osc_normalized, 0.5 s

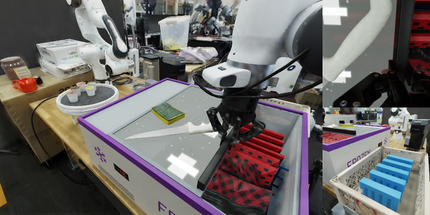R 395 298 259, -1 4 -100, -97 -23 0, 18. Camera 258 629 553, 68 -53 -50, -62 -78 -1

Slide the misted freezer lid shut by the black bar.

[-0.433, -0.096, 0.000, -0.002, -0.001, -0.001, 1.00]
